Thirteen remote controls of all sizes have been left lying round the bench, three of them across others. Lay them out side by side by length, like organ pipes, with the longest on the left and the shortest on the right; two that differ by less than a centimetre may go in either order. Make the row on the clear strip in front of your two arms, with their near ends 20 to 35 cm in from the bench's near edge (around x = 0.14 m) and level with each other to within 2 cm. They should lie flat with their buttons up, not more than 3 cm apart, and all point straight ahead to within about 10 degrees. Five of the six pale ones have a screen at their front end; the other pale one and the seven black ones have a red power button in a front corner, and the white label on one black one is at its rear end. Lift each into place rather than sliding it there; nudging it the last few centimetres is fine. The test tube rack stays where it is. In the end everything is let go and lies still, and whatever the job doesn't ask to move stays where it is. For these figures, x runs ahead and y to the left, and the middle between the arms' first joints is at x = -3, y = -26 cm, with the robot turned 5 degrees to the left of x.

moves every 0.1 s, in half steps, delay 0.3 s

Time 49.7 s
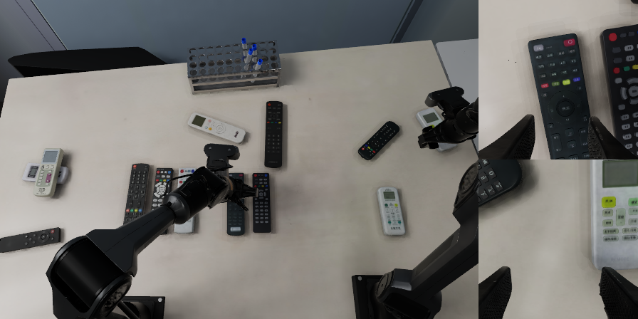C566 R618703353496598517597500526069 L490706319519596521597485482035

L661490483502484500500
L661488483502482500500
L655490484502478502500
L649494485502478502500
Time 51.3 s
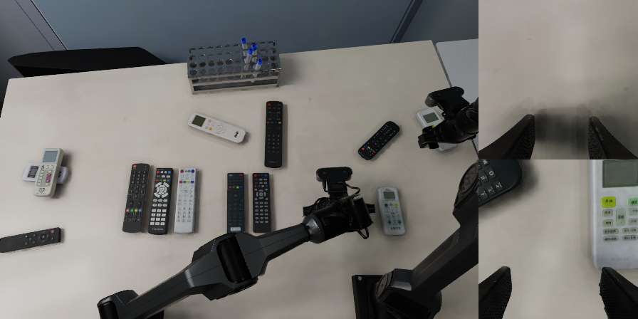C566 R618703353496598517597500526069 L553718310514596523599486499035

L501488508
L501490506
L502490504
L502492502
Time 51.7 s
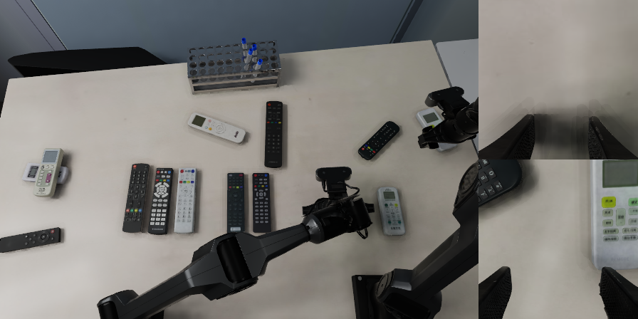C566 R618703353496598517597500526069 L553719311513596524599486500035

L502492502
L500494500
hold
hold
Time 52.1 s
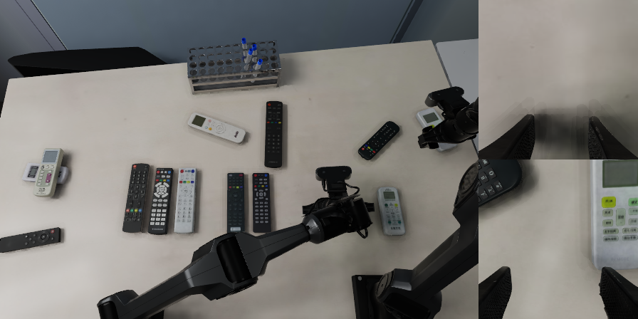C566 R618703353496598517597500526069 L553718312514596525599486500035

hold
L498504500
hold
hold
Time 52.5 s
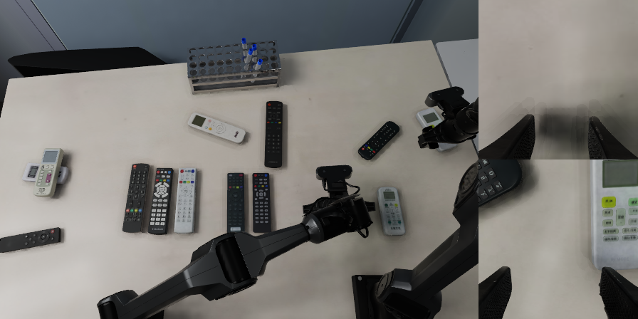C566 R618703353496598517597500526069 L553717312514596525599485500035

hold
R492500501 L500494500
R486502500500496500500 L500484500
R453502505502490500500 L494454501500500498500
R423502507502482500500 L488426501502500496500
R392500514506476503500 L449414504500506500500
R379494520510472501500 L411420508497512506500
R377492522510470501496 L363454516495518509509
R377494520510470501500 L340480524495518507509
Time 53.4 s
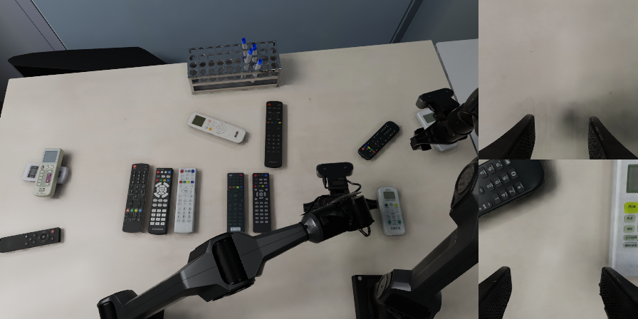C566 R611704353494599515595501531069 L552710312516595526599483500035

R377494518510470503500 L330498526498518504520
R375494518512470503500 L330504524498518502516
R377492518512470503500 L330502524498516502517
R377492518510470503500 L332500525498512502509
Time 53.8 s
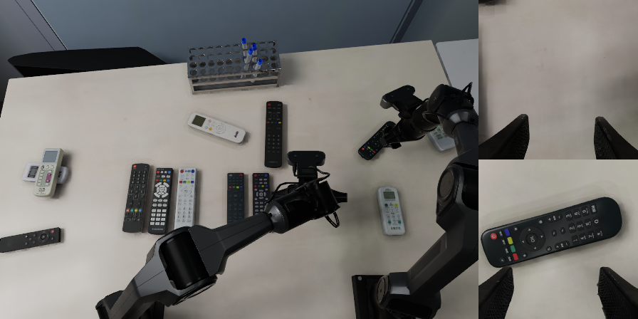C566 R590704356490598517588501547066 L530702314513596523599489492048

R377492518510472503500 L332500525500508502505
R377492518509472505500 L330500522500506502500
R376492524511474505500 L330500522500502502500
R376492524511474505500 L330500522498498502500
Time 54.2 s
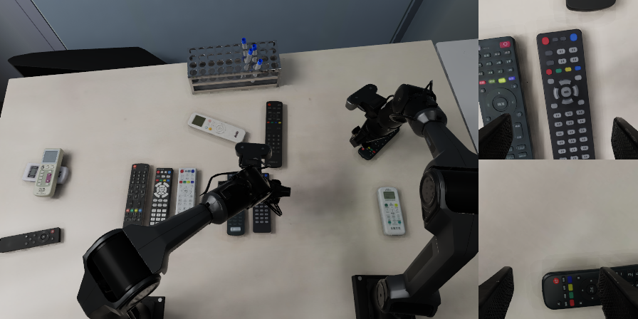C566 R570704358485597517579502561066 L499702318512597521599491486068

R374496524509476505500 L330500522498494502500
R375496522507476505500 L328500522498492502500
R375496522507478507500 L328500522498488504500
R375496520507480507500 L328500522500488504500
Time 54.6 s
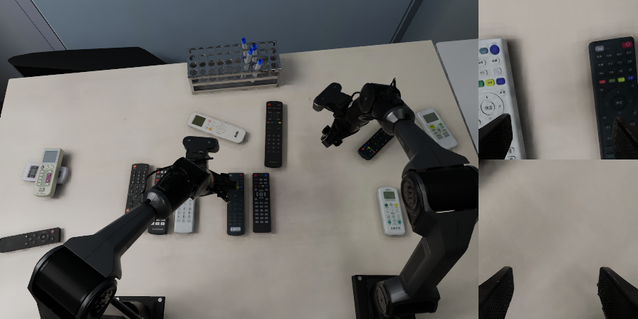C566 R551703360479596518568501573066 L470701322510598520599493487068

R375498516505480507500 L328500522498488504500
R376498514503480506500 L328500520498488502500
R376498510503482506500 L329500518496488502500
R376496510503484506500 L328500522496490502500
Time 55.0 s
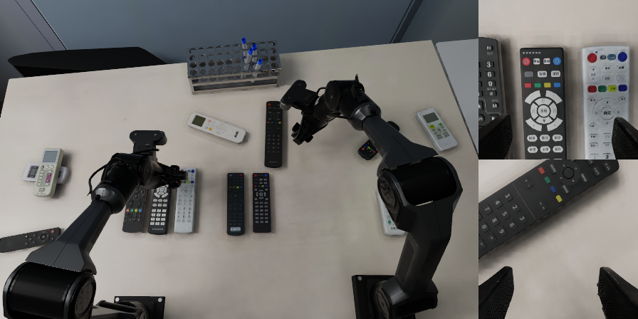C566 R530703364474595519558499582066 L440701326506598520600495496068

R376496510503484508500 L328502524496494502500
R376496510501484506500 L328504524494498501500
R376496510501486506500 L328504524494502501500
R376496508501488506500 L330504524494506501500
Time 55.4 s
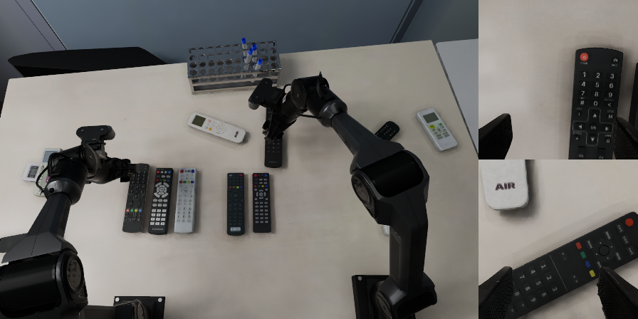C566 R510703367469593518549499587066 L410700329501598520600498504068

R382496506501488506500 L334502523496510500500
R390496507502488504500 L342502522496512500500
R419508505502492502500 L384510515496512498500
R445518502 L422516511496510496500
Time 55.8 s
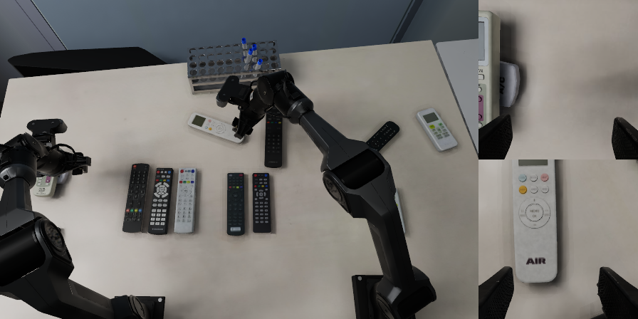C566 R490702370463592517542500591066 L380700334498598518600501505068

R474528499 L465524506498506496500
R490532501 L493530507499504494500
R496520502 L503522506501504494500
R498510504 L503516506
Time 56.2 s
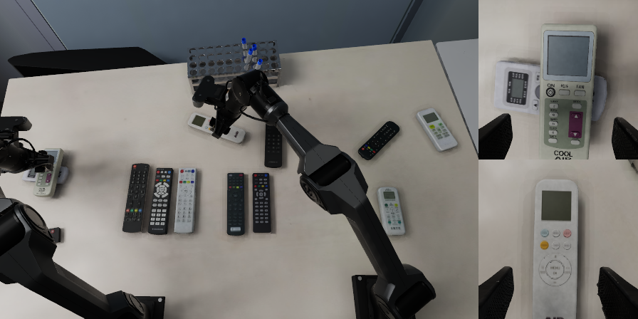C566 R476704370460591515538501593066 L359701335497599516600503501068

R496504504 L503512506
R496502504 L503510506
R496502504 L503510506
R496502504 L504510504
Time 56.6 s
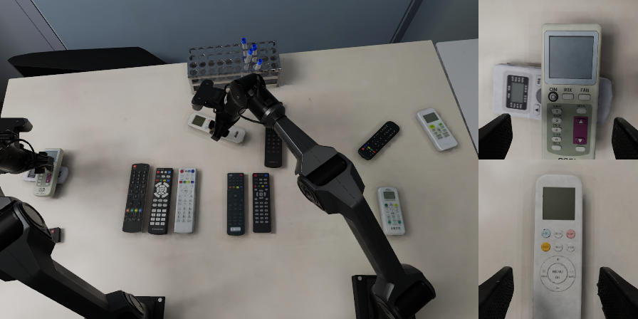C566 R476707370461591514538502593066 L359703336499599516600501500068

R496500502 L504508504
L502504504
hold
hold
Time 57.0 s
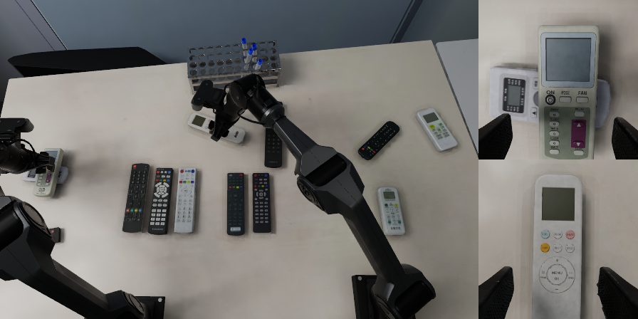C566 R475708370461591515538501593066 L359704336500599516600500499068

R502496502
R500496500
R500496500
R502496500
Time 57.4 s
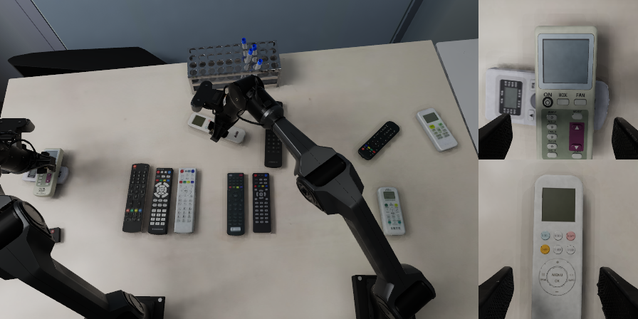C566 R475708370462591515538500593066 L359705336501599516600499499068

R500496500
R500494502
R500494502
R500494502
R500494502
R500496502
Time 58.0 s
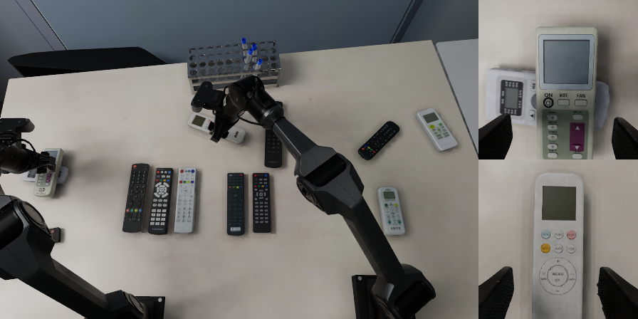C566 R475709370462591515538500593066 L359705336501599516600500499068

R500496502
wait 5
R494518503
R485534508500500502500
R483554508
R486572502
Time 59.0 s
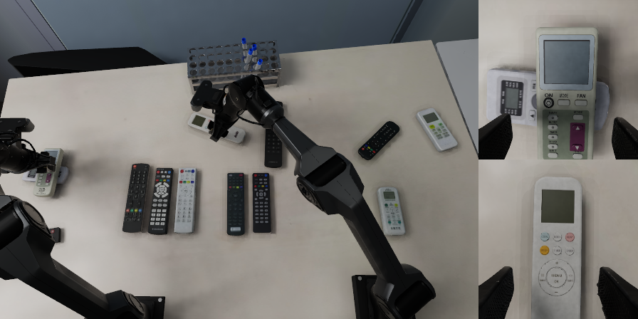C566 R475708371461591516538500593066 L359705336501599516600500499068

R488564501
R488546499
R490526499502500502465
R490514499502500502465
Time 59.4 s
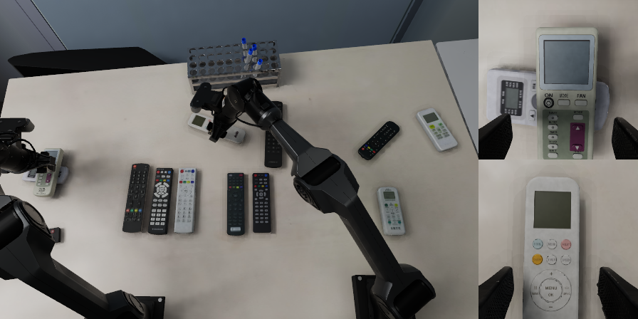C566 R474714372461591516538500593066 L359705336501599516600500499068

R492514497500500500479
R495512495500500500485
R495512495500500500485
R495512495500500500485
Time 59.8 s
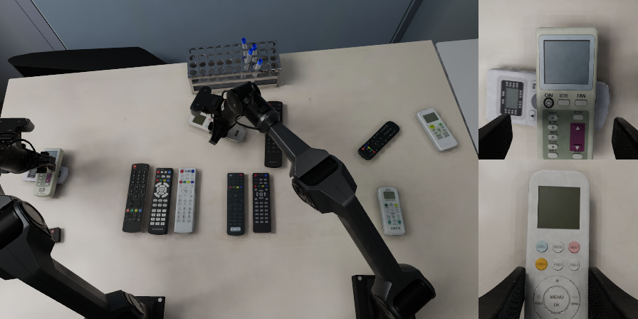C566 R473716373461590517538499592047 L359705336501599517600500499068

R495506493
R499500494498498498490
R501470492498502498490
R501440488
